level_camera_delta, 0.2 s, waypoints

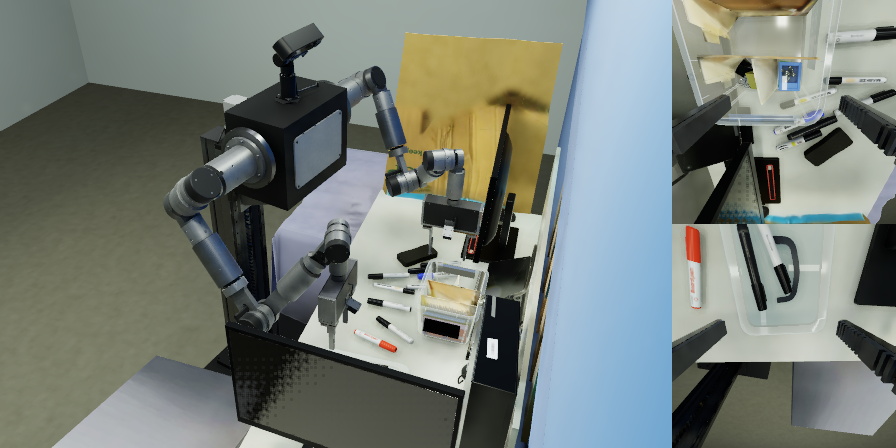R 7 1106 1143, 1 100 0, -34 0 -94, 91. L 319 1094 1450, 1 100 0, -95 0 33, 91. Base. Camera 1285, 0 56 83, 100 0 0

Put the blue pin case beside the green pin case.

done
